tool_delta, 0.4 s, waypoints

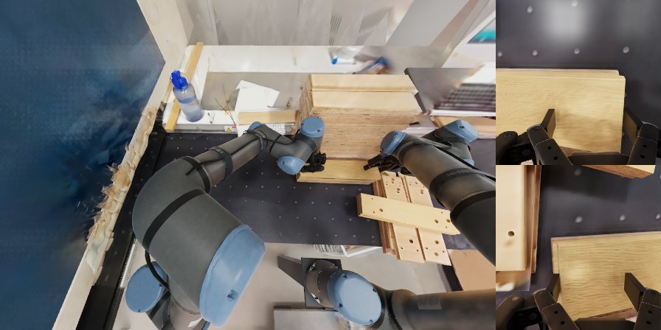R 577 709 324, -26 97 1, -96 -26 5, 73. L 276 713 340, 25 97 -1, -97 25 4, 76. Camera 811, -1 90 45, 100 1 0

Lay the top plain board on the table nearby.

R521554504499500499499 L523543475501500500499
